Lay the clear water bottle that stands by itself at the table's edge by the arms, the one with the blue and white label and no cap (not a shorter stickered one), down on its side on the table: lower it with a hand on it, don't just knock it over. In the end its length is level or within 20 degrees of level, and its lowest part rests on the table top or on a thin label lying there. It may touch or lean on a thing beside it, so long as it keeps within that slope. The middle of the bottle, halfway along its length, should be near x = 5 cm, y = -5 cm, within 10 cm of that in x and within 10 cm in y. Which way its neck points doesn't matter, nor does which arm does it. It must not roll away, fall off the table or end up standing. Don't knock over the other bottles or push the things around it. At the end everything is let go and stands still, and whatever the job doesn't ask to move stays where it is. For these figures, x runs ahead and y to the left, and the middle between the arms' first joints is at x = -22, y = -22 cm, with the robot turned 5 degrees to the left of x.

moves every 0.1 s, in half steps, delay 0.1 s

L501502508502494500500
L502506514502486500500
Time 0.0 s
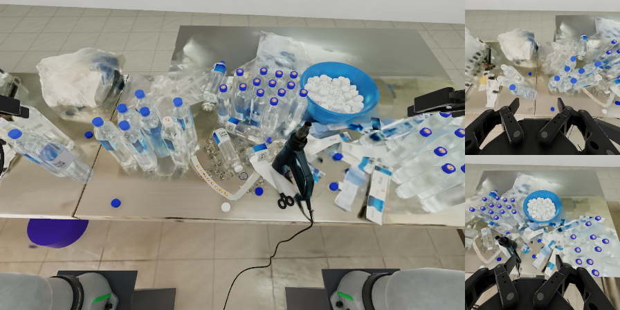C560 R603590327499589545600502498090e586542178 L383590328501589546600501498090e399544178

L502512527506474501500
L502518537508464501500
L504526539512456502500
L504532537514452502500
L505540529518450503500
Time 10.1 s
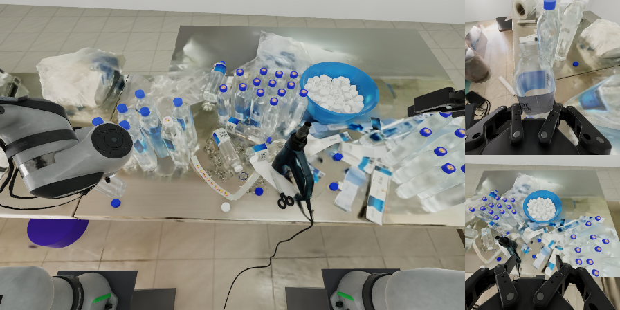C560 R603590327499589545600502498090e586542178 L393655321442580517528500596061e411517230

L585478489492498474490
L559472499497502483490
L561472500497502483490
L567476497497500481490
L582480495496500475490
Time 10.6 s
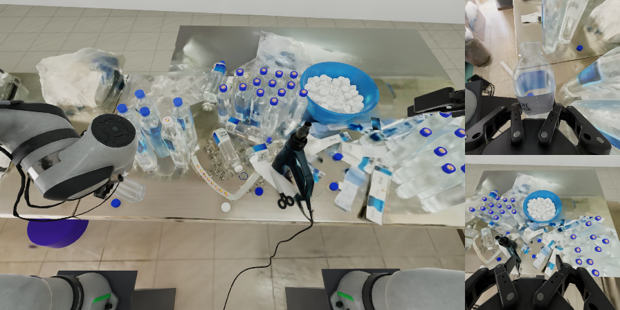C560 R603590327499589545600502498090e586542178 L408657317454588511522499597061e408517228

L563478500497502481490
L568482503499502480490
L579488502500502476490
L593492501501500470490
L603498500501500466490
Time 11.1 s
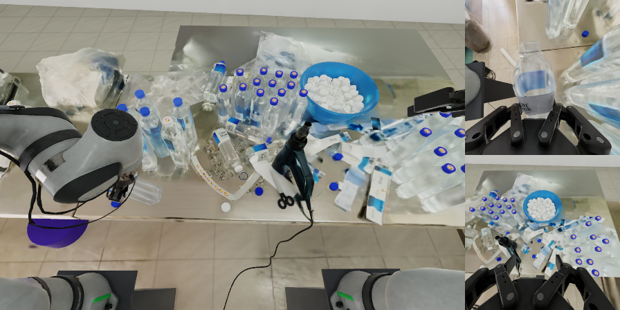C560 R603590327499589545600502498090e586542178 L421657314466594509517497599061e406517227

L605504500500500462490
L599508500500502464490
L597516499500504462490
L597522499500508460490
L583518501502510464490
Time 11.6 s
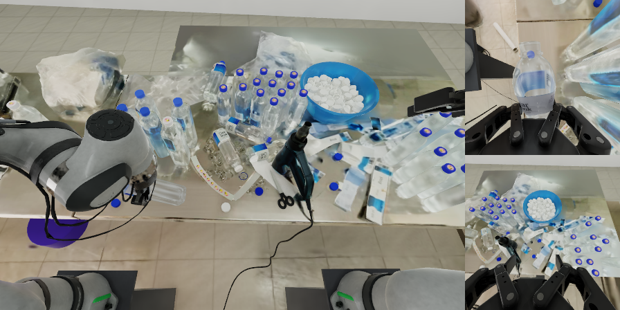C560 R603590327499589545600502498090e586542178 L439660312487599509511493599061e404516230

L581526503502512460490
L582530505505512454490
L560522507506510464490
L549530508507510467490
L545530509508510465490
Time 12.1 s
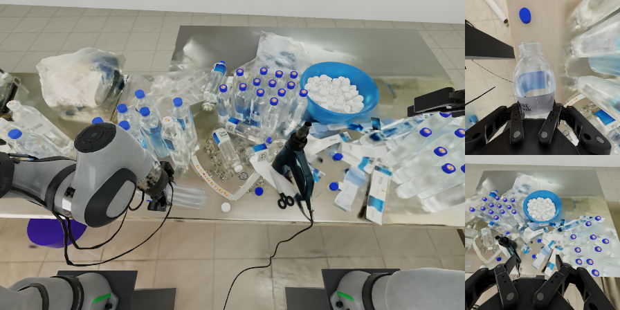C560 R603590327499589545600502498090e586542178 L453667310512599508511490599061e404516241

L542520515509512469490e536508556
L542524517510512465490e545512558
L541524521512512463490e550514556
L541524525512512461490e546514554
L536518526511510469490e536512544
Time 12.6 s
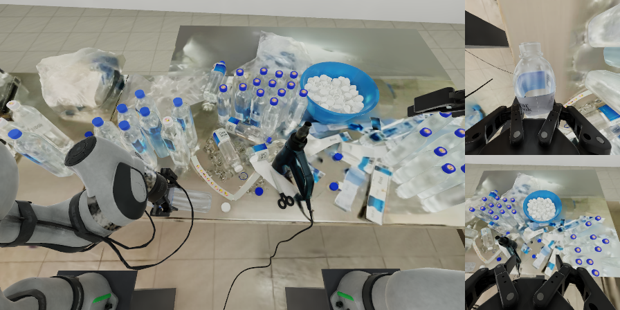C560 R603590327499589545600502498090e586542178 L456672308529595508511488599061e408517250

L535516524510510477490e531512537
L531512523508508485490
L525508520507506491490
L522508516507506493490
L518508513507506495490
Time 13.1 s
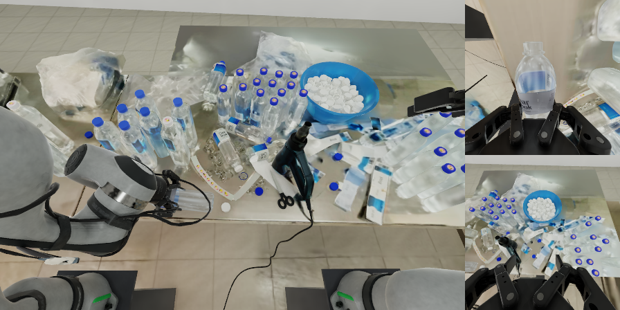C560 R603590327499589545600502498090e586542178 L458677310538592510511485598061e414519256

L518508513505506495490
L516508513505506495490
L516504513505506495490
L515502510505506495490
L515502510505506495490
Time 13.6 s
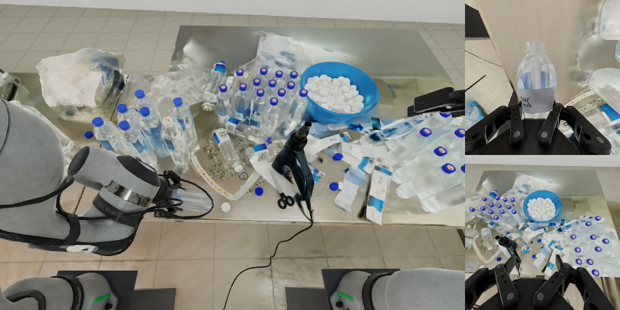C560 R603590327499589545600502498090e586542178 L459678310538592510511485598060e416520257

L515502510505506495490
L515502510505506495490
L515502510505506495490
L515502510505506495490
L515502510505506495490
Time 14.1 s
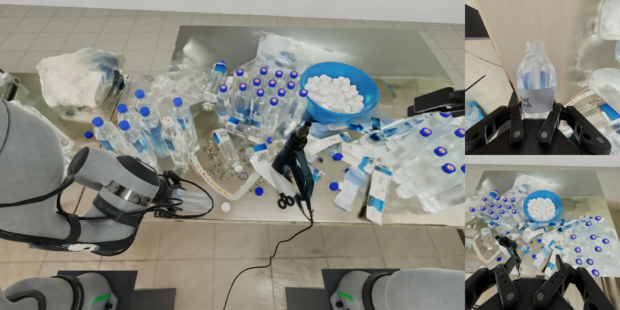C560 R603590327499589545600502498090e586542178 L459678310538592510511484598060e416520257

L509502507503504496530
L505502505502502498530
L506500503500502498530
L505496505502502498521
L505474505502502498508
